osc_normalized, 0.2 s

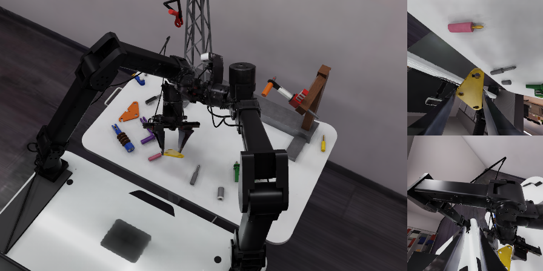R 269 28 318, 0 97 -25, 67 -18 -72, 22. L 209 37 96, -64 -29 -71, 67 -67 -32, 48. Camera -399 -397 1233, 51 27 -82, 48 -88 0

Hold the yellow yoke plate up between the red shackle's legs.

[-0.063, -0.044, -0.103, -0.068, -0.188, 0.094, 0.50, -0.025, -0.009, 0.040, 0.098, 0.137, 0.159, 0.88]
